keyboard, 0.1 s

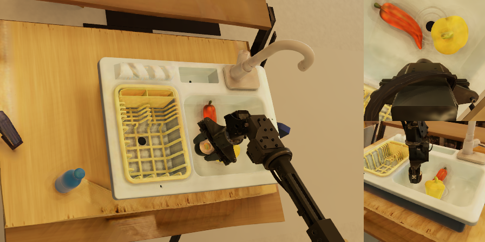R 455 756 251, -1 100 0, 64 1 -77, 32. Camera 829, 44 83 33, 88 -47 0

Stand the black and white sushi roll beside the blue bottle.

> x32
